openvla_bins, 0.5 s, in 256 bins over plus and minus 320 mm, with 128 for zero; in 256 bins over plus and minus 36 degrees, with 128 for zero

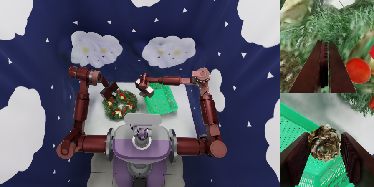R 34 10 1289, 0 44 90, -74 -60 30, 32. L -235 47 1372, 29 65 70, -56 71 -43, 0. Camera 1246, 1 -53 -84

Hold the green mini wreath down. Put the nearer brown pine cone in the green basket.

141 118 128 132 127 131 0 128 128 128 128 128 128 0
